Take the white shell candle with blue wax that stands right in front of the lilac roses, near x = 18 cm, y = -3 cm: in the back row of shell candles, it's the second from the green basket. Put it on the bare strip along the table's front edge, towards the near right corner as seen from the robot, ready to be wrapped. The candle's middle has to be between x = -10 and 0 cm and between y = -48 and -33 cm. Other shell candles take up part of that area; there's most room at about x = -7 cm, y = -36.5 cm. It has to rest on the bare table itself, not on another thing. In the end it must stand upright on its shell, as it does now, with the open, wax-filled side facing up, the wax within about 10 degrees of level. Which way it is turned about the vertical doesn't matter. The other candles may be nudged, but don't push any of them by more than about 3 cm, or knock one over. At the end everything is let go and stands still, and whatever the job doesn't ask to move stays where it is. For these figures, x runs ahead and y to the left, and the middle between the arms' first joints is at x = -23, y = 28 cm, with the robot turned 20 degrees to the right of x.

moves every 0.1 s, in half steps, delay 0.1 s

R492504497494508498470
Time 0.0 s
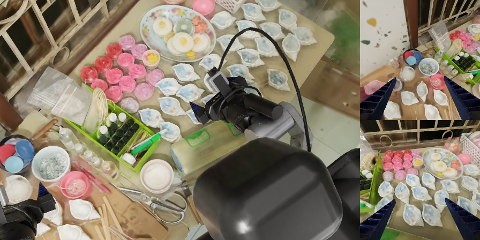C570 R514787374444557560572499569104e591753281 L404762296474560576594497534104e457746199

R484510495488518496470
R465512490482524497482e444508516
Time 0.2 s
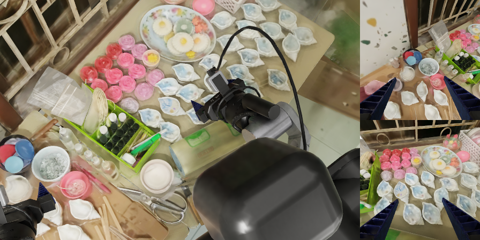C570 R514788374448560561576500565084e588753281 L404762296474560576594497534104e457746199

R459518485479526495500e441504526
R450520483480524493500
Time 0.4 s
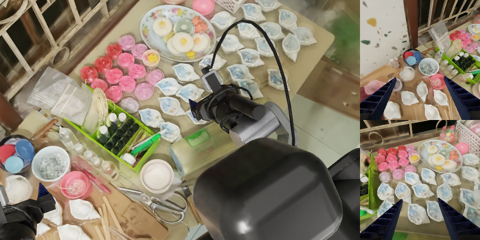C570 R511790373455565561582503557074e581754282 L404762296474560576594497534104e457746199

R444524482479526495500
R444526482479528495500e445492562
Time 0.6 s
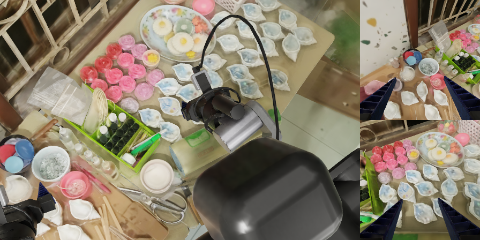C570 R506793371463571560588505548074e575754285 L404762296474560576594497534104e457746199

R465514490489514495500e480492555 Le500500500
R488502499e507496535 Le500500500
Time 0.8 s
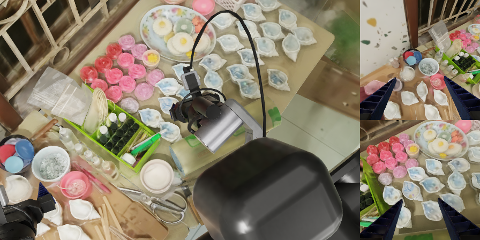C570 R501795369469575558592507540074e570753290 L404762296474560576594497534104e457746199

R482512494491512496500
R480512493491512496500e473492527 Le500500500
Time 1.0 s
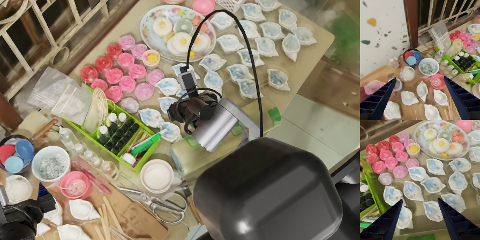C570 R500796369472577558593506537074e570753294 L404762296474560576594497534104e457746199

R484502495e500494530 Le500500500
R487514498494510495500
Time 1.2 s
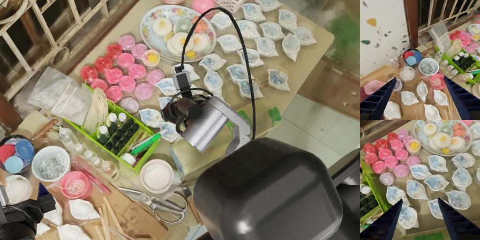C570 R498796368474578556594507534074e566752296 L404762296474560576594497534104e457746199

R470522493486518495500
R478514494491510499500e476486532 Le500500500
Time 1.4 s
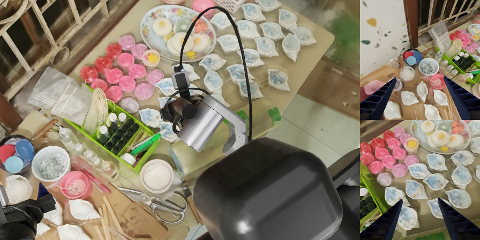C570 R496798368478581555595506529074e565751299 L404762296474560576594497534104e457746199

R487510498494508498500e493486540
R489516502492514494500
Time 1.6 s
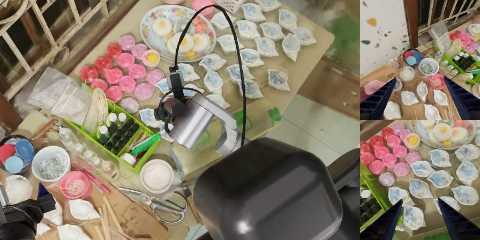C570 R494800367480583553597507525074e561749302 L404762296474560576594497534104e457746199

R482518501488514496500
R489518502488514496500e477480535
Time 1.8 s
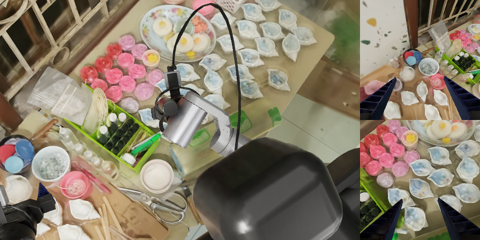C570 R492801367484585551598506520074e559748305 L404762296474560576594497534104e457746199

R493514502492512497500e486480539
R498508506498506496500
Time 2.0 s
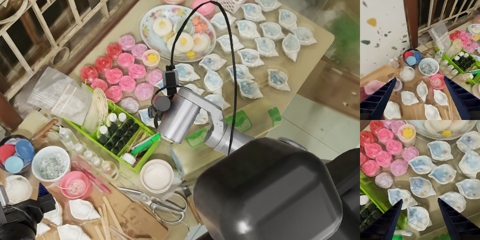C570 R491803367487587548599507514074e556746307 L404762296474560576594497534104e457746199

R500510503495508496500
R499512504492510497500
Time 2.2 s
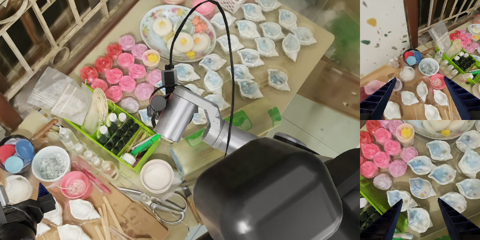C570 R491804368490587547599505512074e555744310 L404762296474560576594497534104e457746199

R496512505490512497500e487474538
R499510504492510497500e497474542
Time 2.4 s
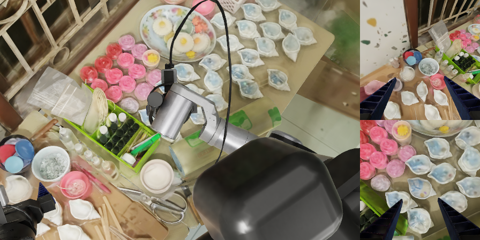C570 R491805368492589544600505507074e553743311 L404762296474560576594497534104e457746199

R505502511
hold
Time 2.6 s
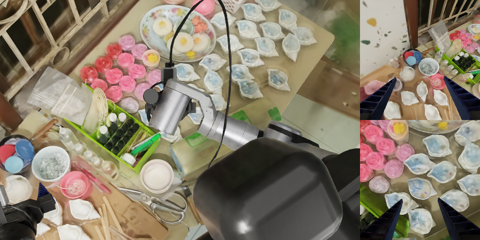C570 R491806368494590543600504505074e553740315 L404762296474560576594497534104e457746199

hold
hold
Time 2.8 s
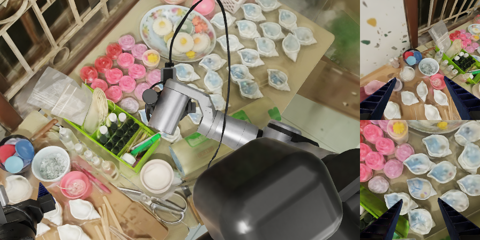C570 R491806368495590543600504505074e552740315 L404762296474560576594497534104e457746199

R500512510
R499524522
R501530523
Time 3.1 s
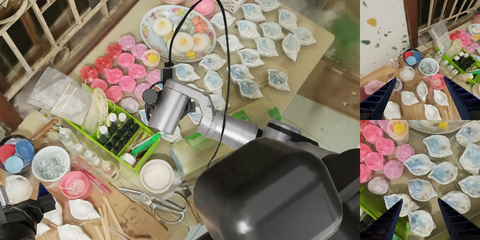C570 R490808370494590543600504505074e552740316 L404762296474560576594497534104e457746199

R500528517e502486524
R501522508e507486525
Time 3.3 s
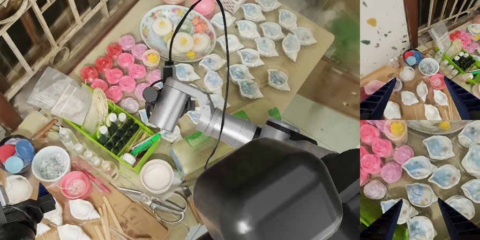C570 R490811372494590543600504504074e551739317 L404762296474560576594497534104e457746199

R503516512
R500514507
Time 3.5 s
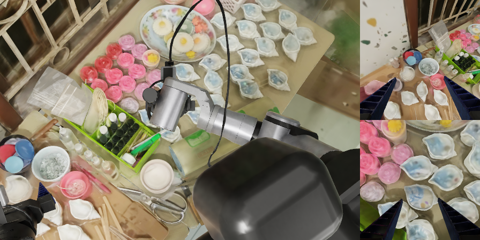C570 R490813373495590543600504504074e551737319 L404762296474560576594497534104e457746199

R498514506
R496514505e501490513
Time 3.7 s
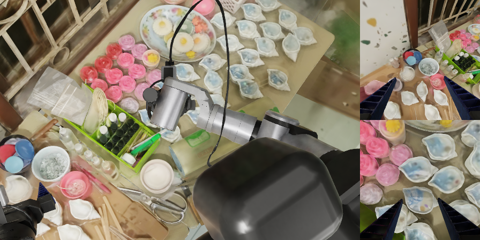C570 R491814374495590543600504504074e551736320 L404762296474560576594497534104e457746199

R499512504e501488516
R503510510
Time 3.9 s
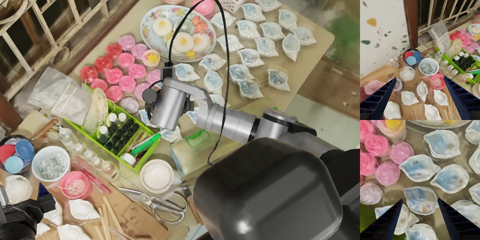C570 R490816374494590543600504504074e550735321 L404762296474560576594497534104e457746199

R501510506
R499506502500500500473
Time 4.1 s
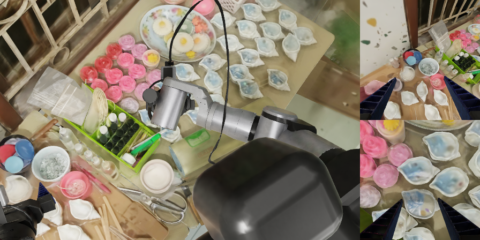C570 R490817375495590543600504504074e550735322 L404762296474560576594497534104e457746199

R498502499500500500473
R497500498500498500485
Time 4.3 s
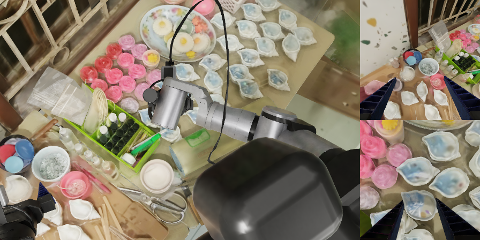C570 R490817375495590543600504504064e550735322 L404762296474560576594497534104e457746199

R497500498500498500485
R497500498499500502485
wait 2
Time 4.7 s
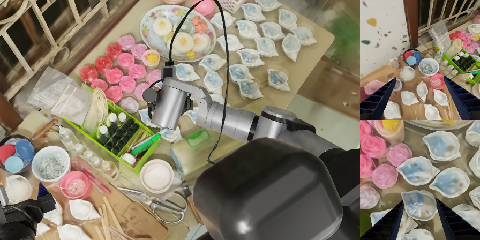C570 R490817375495590543600504504064e550735322 L404762296474560576594497534104e457746199

hold
hold
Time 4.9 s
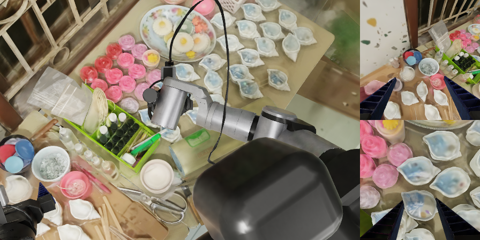C570 R490817375495590543600504504064e550735322 L404762296474560576594497534104e457746199

R500482500
R499466502
R500444507
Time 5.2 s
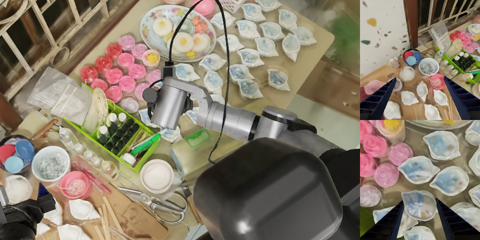C570 R490815375495590542600504504064e551735322 L404762296474560576594497534104e457746199

R500430507
R527430514502502501490
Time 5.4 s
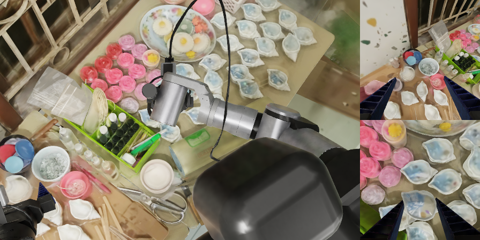C570 R490809375495591542600504504064e552734323 L404762296474560576594497534104e457746199

R557440520502506501490e562496533
R576468521503510500490e570502526
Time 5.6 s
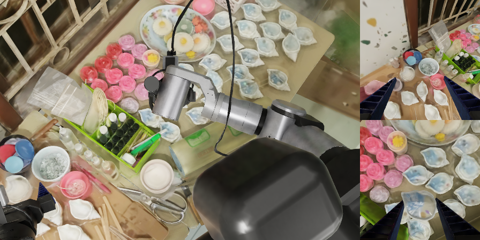C570 R494802376495590542600504503064e556734326 L404762296474560576594497534104e457746199

R571488517503506500490
R571500512500506500490
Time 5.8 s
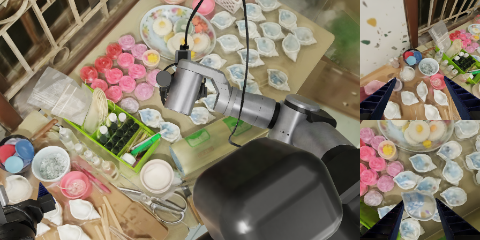C570 R502800378496590544600504500064e564734328 L404762296474560576594497534104e457746199

R545498510
R543498509500504500490
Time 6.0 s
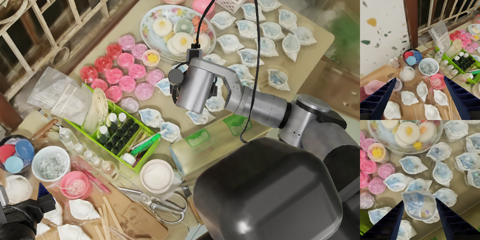C570 R508800380497590544600504498064e569735329 L404762296474560576594497534104e457746199

R558500512500506500490
R579502518501508498490
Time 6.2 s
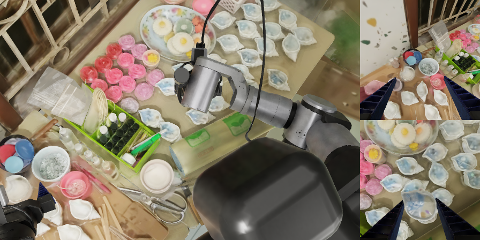C570 R512800380497590544600504497064e573735329 L404762296474560576594497534104e457746199

R546500509
R545500510500504500490
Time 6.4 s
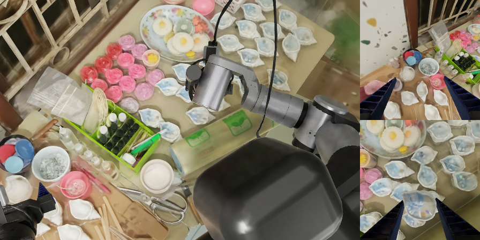C570 R519800382499590544600504494064e578736328 L404762296474560576594497534104e457746199

R558500512499506502490
R577500517500508500490
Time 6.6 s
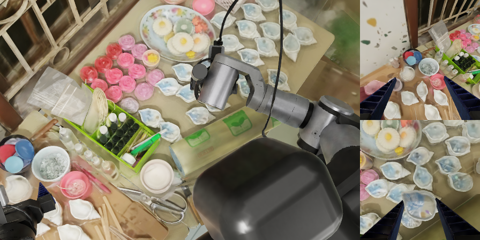C570 R523800383499590543600504493064e582736328 L404762296474560576594497534104e457746199

R543500509
R543500509501504498490
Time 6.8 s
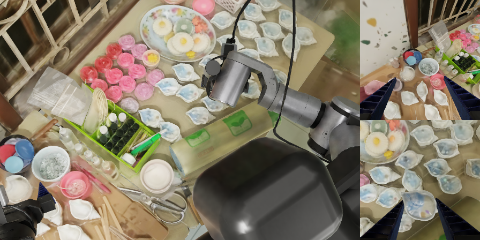C570 R530800384500590543599504490064e587736328 L404762296474560576594497534104e457746199

R558500512500504500490
R576500518500506500490
